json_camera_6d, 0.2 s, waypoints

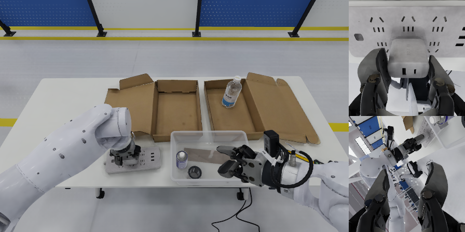R 128 113 471, -70 -13 70, 19 92 36, 52. L -170 160 662, 0 57 82, 99 -11 7, 52. Camera 701, -1 -57 -82
{"right": {"position": [0.128, 0.113, 0.471], "rotation": [0.689, -0.380, 0.617, 0.186, 0.916, 0.357], "gripper": 0.052}, "left": {"position": [-0.170, 0.160, 0.662], "rotation": [-0.136, -0.816, 0.562, 0.991, -0.114, 0.075], "gripper": 0.052}}

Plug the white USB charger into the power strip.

{"right": {"position": [0.128, 0.113, 0.471], "rotation": [0.690, -0.382, 0.615, 0.188, 0.915, 0.357], "gripper": 0.053}, "left": {"position": [-0.169, 0.163, 0.664], "rotation": [-0.135, -0.815, 0.563, 0.991, -0.113, 0.074], "gripper": 0.012}}
